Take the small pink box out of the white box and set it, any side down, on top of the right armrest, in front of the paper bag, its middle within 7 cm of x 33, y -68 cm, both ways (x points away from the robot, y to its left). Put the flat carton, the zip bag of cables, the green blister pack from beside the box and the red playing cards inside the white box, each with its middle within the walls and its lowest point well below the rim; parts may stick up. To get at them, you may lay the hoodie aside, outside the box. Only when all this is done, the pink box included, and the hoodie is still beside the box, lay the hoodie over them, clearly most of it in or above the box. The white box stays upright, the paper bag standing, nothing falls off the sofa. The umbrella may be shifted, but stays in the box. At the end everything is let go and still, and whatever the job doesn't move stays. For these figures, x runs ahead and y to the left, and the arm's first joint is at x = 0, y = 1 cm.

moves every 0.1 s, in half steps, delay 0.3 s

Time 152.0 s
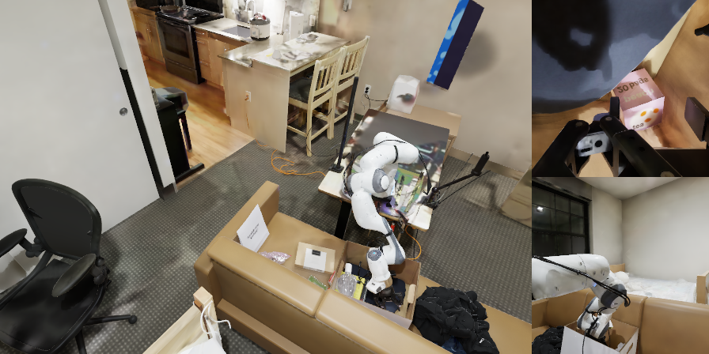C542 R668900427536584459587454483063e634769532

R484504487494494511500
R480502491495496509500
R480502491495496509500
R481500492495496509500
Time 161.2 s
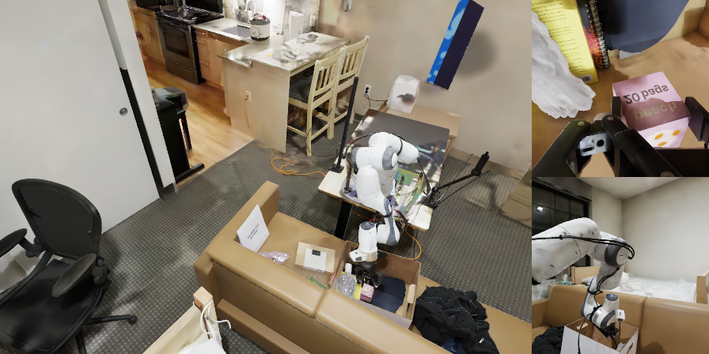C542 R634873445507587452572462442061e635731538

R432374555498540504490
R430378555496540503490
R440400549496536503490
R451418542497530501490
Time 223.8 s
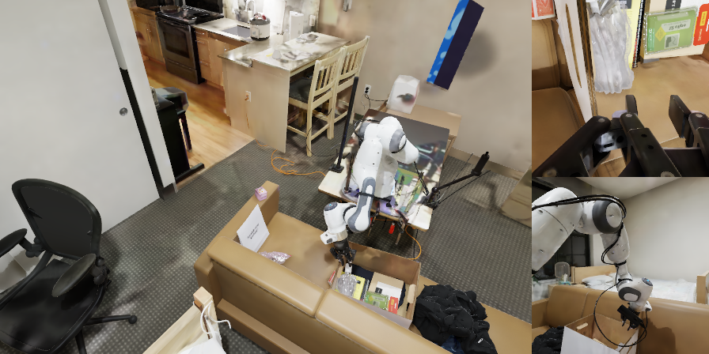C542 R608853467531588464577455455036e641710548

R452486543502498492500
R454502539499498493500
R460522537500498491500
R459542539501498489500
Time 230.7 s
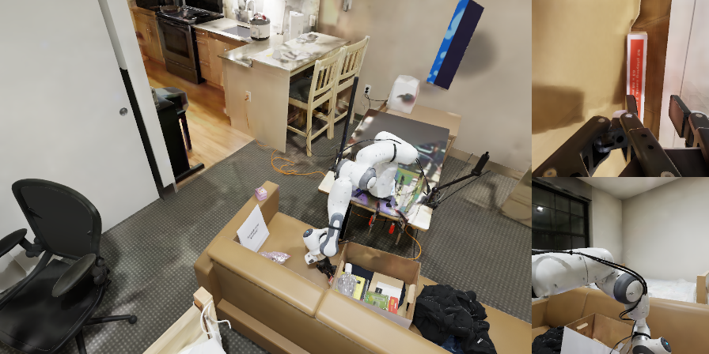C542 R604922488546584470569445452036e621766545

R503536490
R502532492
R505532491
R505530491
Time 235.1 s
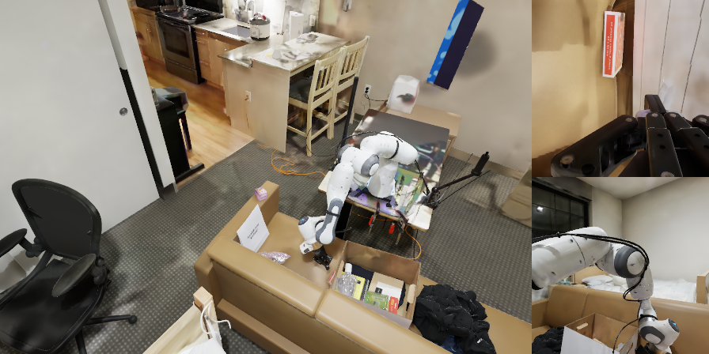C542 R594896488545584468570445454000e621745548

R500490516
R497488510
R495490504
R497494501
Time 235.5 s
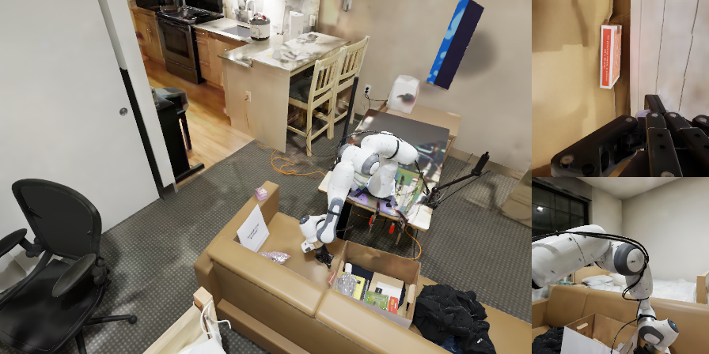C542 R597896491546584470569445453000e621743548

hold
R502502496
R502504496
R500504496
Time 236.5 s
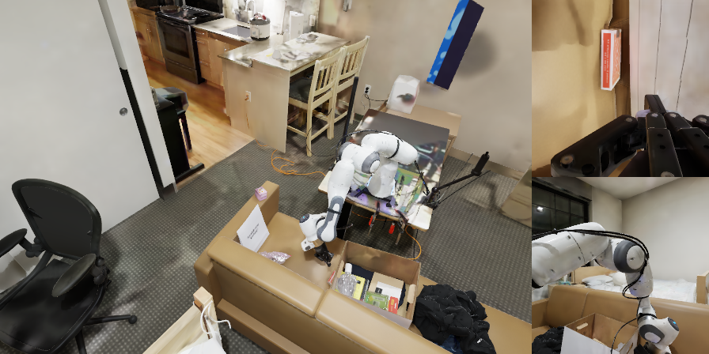C542 R597895492546584471569446452000e621741549

R496504498
R498504499
R498506499
R498506499
R498504499
R496504498
R496502498
R496502498
R497502496
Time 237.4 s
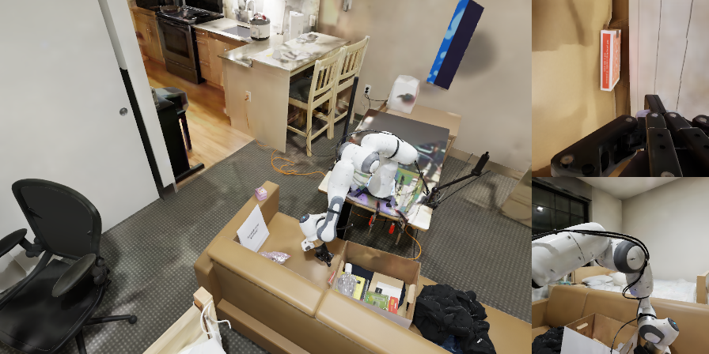C542 R597895492546584470568445452000e621742549

hold
hold
hold
hold
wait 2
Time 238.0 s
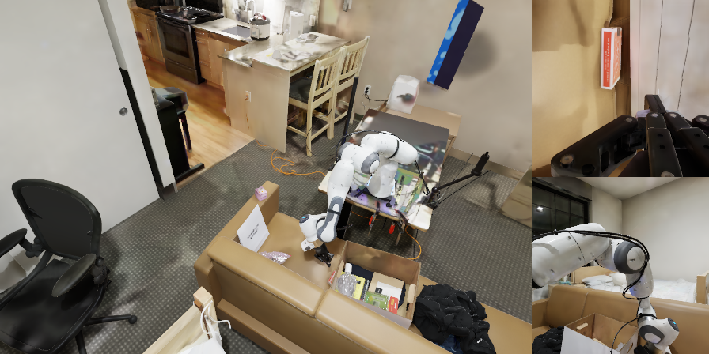C542 R597895491546584470569446452000e621742549

R497520501498500499514
R496540500496500498510
R494568499495502497525
R492590498493502496516
R491590495493500496516
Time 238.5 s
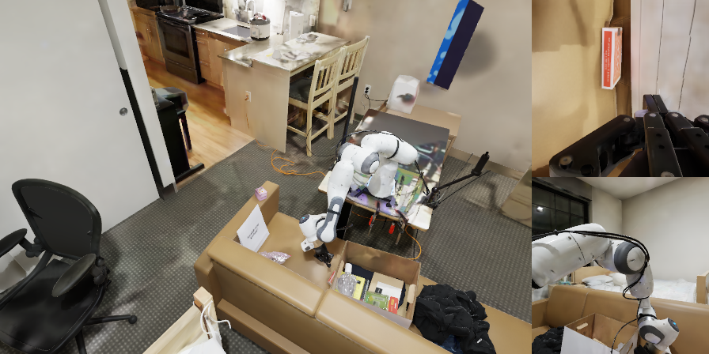C542 R596896491546584470568445452008e620743549

R493588492492500498518
R496578486492498498511
R498568483492498498509
R497548485492498498500
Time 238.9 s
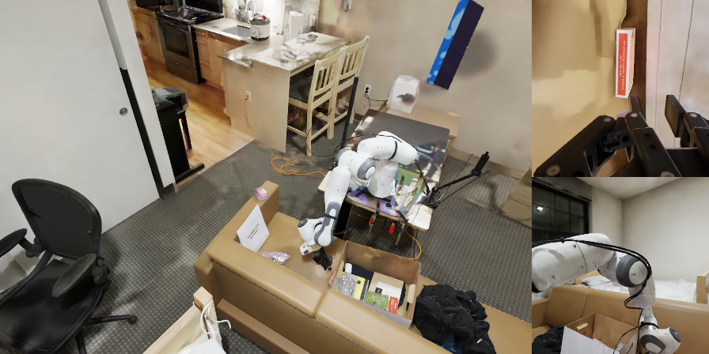C542 R596907492547583469566444451030e619753549

R501538485494496499500
R506528485494496499500
R509522487496496500500
R511520488496496500500
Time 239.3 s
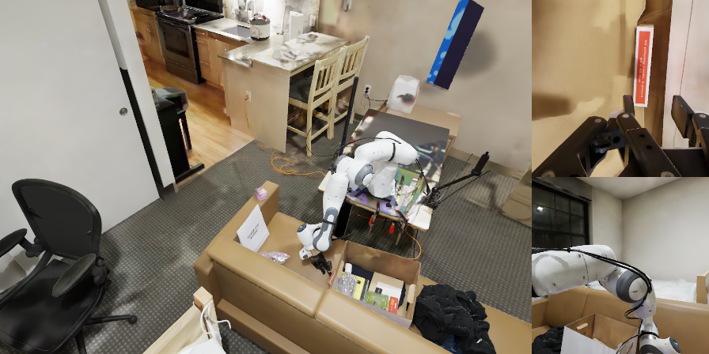C542 R596917491547582467565443451041e618764549

R510518490496496500500
R509520491
R511520492
R511520492
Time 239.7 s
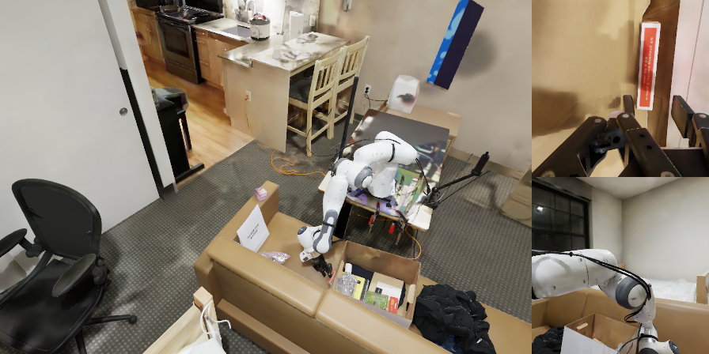C542 R597920489547581466565442451041e619768549

R508514493499494502500
R505510496498494504500
R502506496498494504500
R504504497499494502500
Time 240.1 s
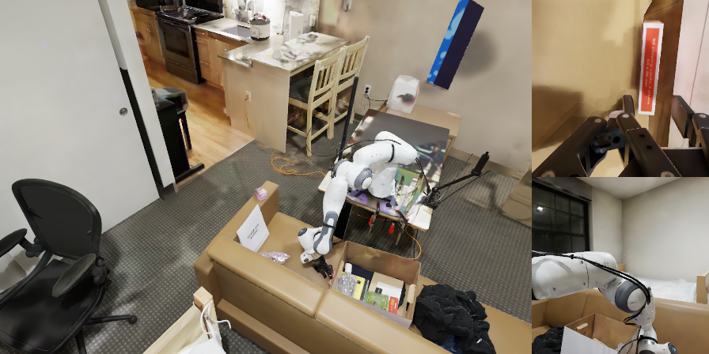C542 R599923488548581465564441451041e619770549

R503504499499494502500
R504504500499494502500
R504504500
R504502502
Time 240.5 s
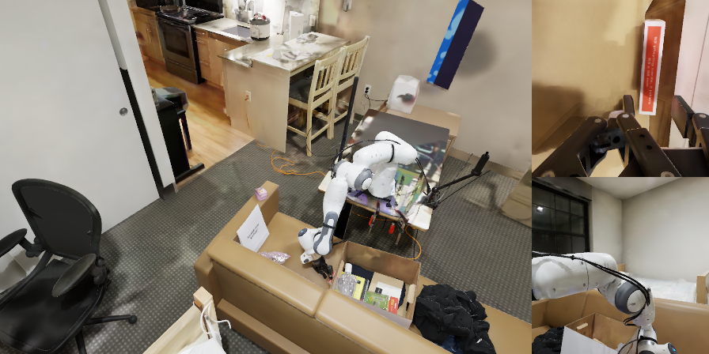C542 R598923488548581465564441451041e619771549

hold
R498500504
R498500504
R497500505
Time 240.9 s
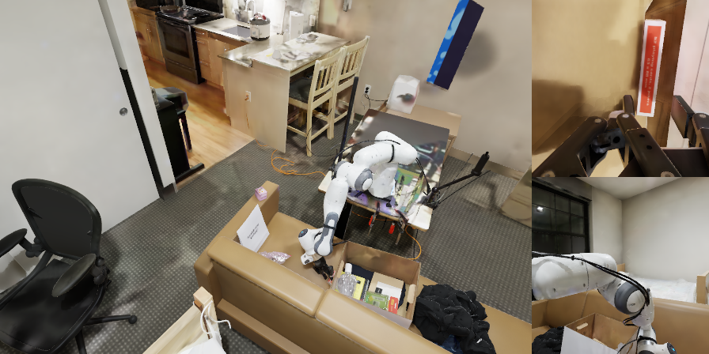C542 R599923487548581465566441453041e619771549

R497500505
R497500505
R501504503
R504508500
R508512498
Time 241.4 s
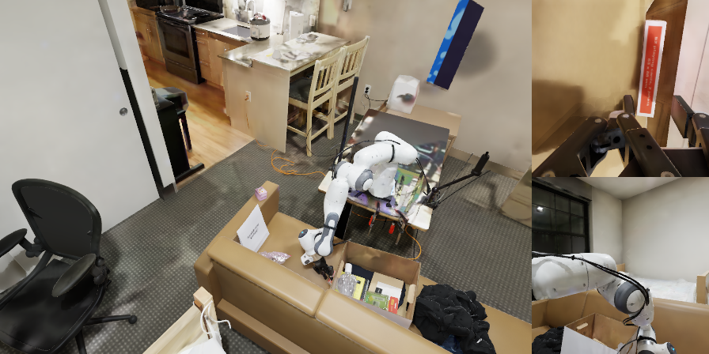C542 R599923487548581466566441454040e620771548

R512518495
R515522492
R518524492500504500500
R518528492
R516530491
R513528493
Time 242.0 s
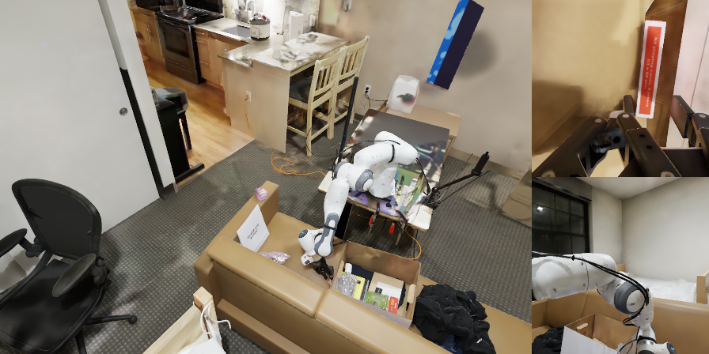C542 R600924487548581466566441454040e620772548

R510526494
R506526497501506503500
R505524498501506503500
R505524498501506503500
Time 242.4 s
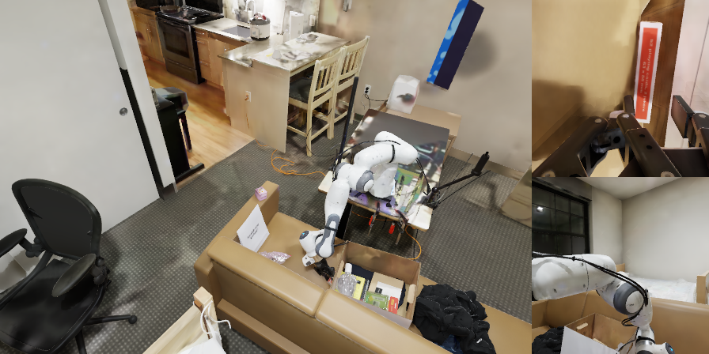C542 R602925486549580466566440454040e621773547

R505524498
R505524498
R505524498
R505524498
R506524497
R509524496
R513524493
R515524492
R516522491
R517522489
R515520490501506503500
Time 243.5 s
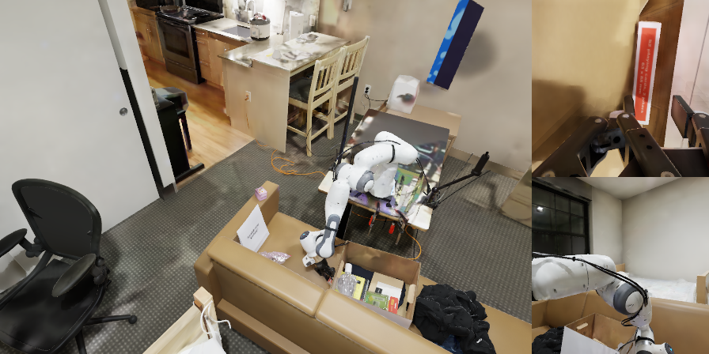C542 R602925486549580466566440454040e621773547

R511518492501506503500
R510518494499506502500
R507516495499506502500
R507516495499506502500
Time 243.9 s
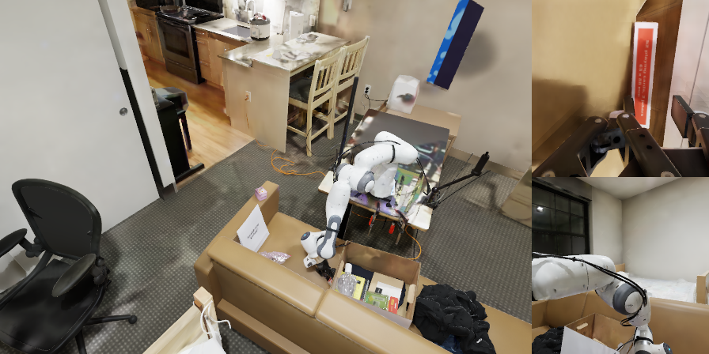C542 R604926485549581466566441454040e621773546

R507516495499506502500
R507516495499506502500
R507516495499506502500
R507516495499506502490
R507518495499506502490
R506518497499506502473
R504512493499506502481
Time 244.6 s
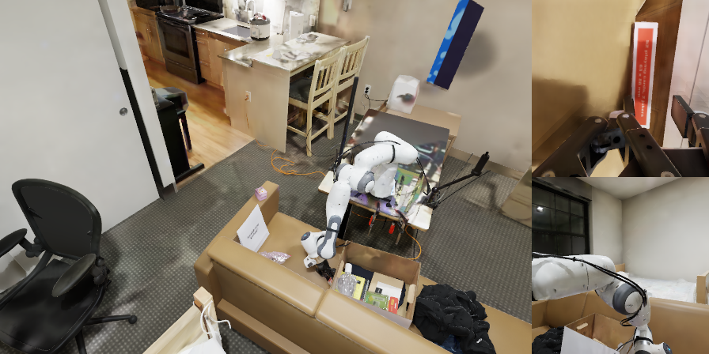C542 R604926485549581467566441454039e622773546

R496498500500504500473
R488482501498502499482
R475456509498502499482
R462432520498502499482
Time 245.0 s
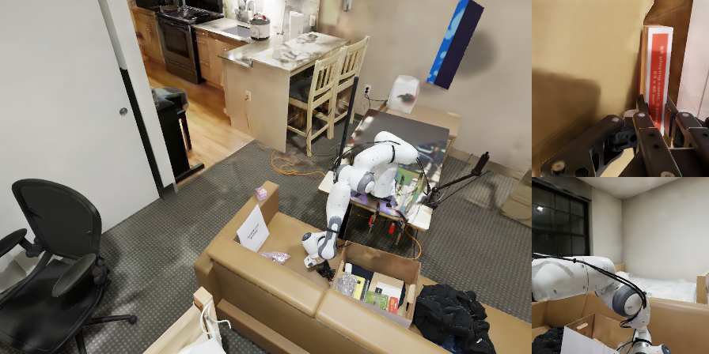C542 R604928486547581466566442453018e622775546

R456390527
R455352533
R464318533
R483344527
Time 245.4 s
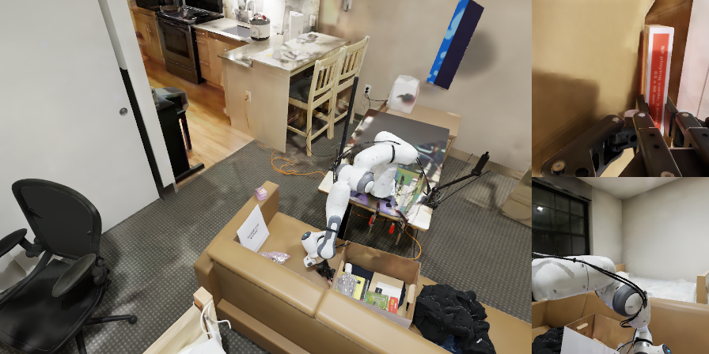C542 R602927486547581466566442452018e621772547

R502334526499498493490
R521378525499498493490
R528412524502498492490
R530442520502498492490
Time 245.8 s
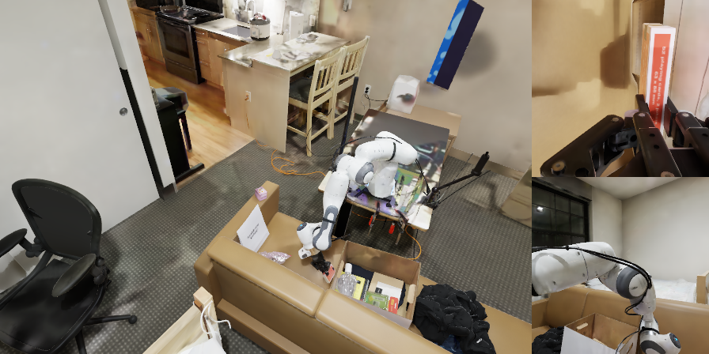C542 R593910488544582464567443452018e618759549

R527458517502498492490
R522464514499500493490
R518464509499500493490
R511466506
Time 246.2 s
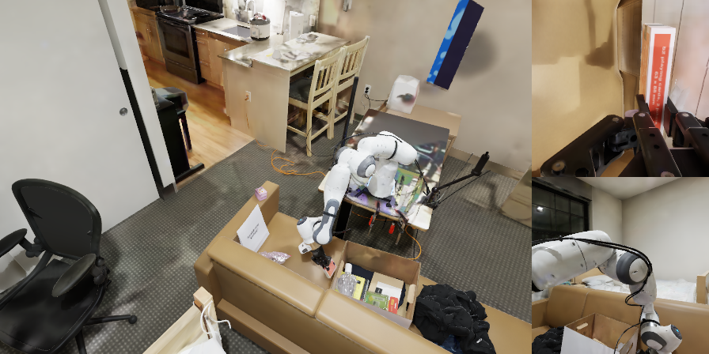C542 R593901489545582465567443452018e618749550

R505472503
R502482501
R502494501
hold
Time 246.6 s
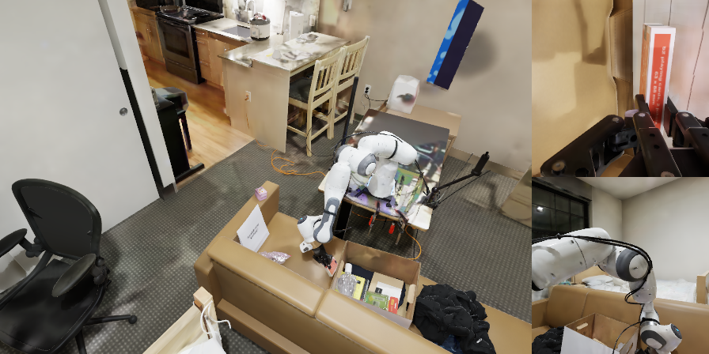C542 R596898491547581465566441452018e618747551

R501508498
R499508497
R497506496
R497506496
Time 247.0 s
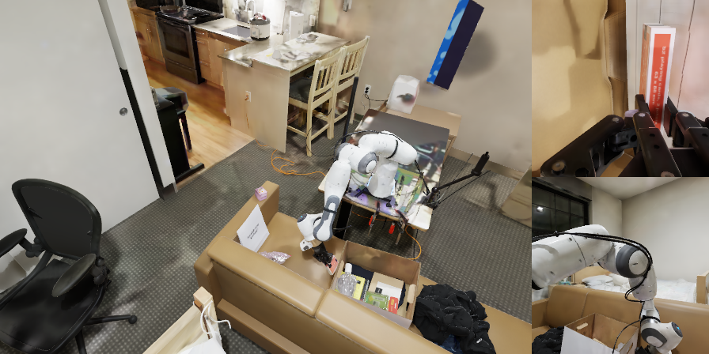C542 R596896491548581465565441452018e618744551

R497506496
R497506496
R497506496
R497506496
R497506496
R496506495
R496504495
R496504495
R497502496
hold
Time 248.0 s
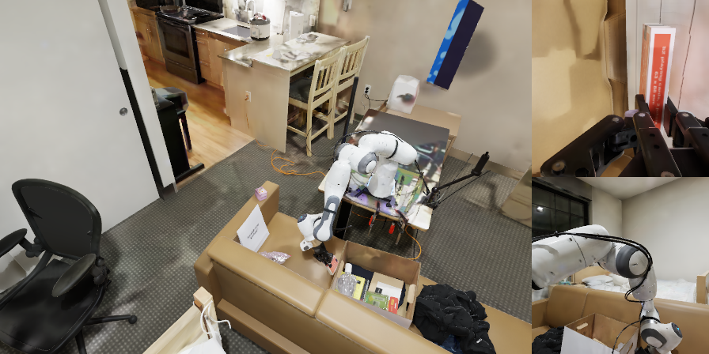C542 R596896491548581465565441452018e618744551

hold
hold
hold
R497474496
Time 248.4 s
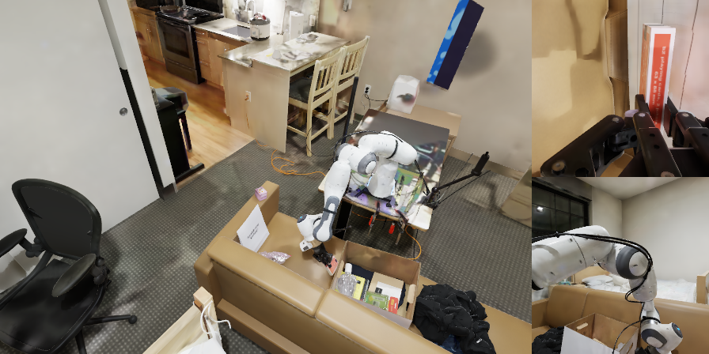C542 R596897491548581465565441452018e618745551

R493446496
R489398494
R487354495
R493322501
R502356513
R508354523506500497490
R512354529509498496490
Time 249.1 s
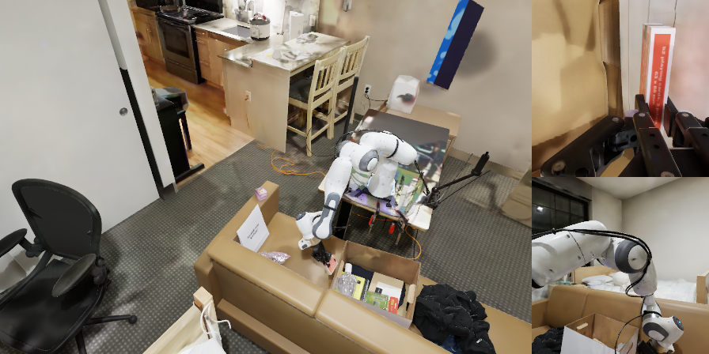C542 R592887487546581463566441454018e620739552

R510342528509498496490
R526332519511498497490
R544330510513496498490
R572366502516494500490
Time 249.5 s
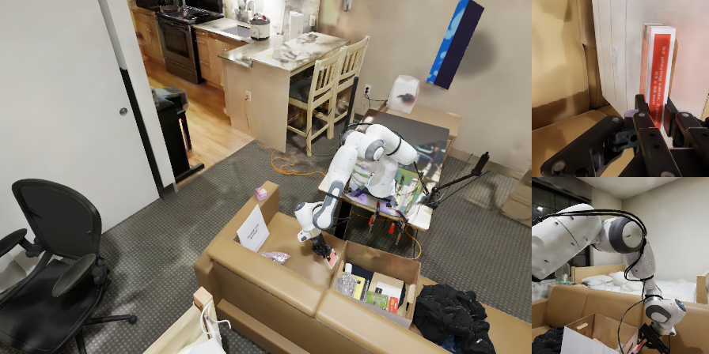C542 R589866484546580461566440455018e624724554

R590402496520490501490
R602434496521490502490
R586460505520490501490
R582472503517492502490
